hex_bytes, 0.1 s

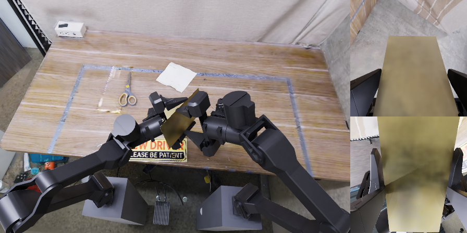R 36 540 278, -76 49 43, 32 85 -41, 77. L 51 552 317, 90 -14 41, -33 -85 42, 86. Camera 838, 2 88 48, 100 -2 0

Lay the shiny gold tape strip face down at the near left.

8007FC7FF8008008002B17F97FE8038197FA7FD0FB
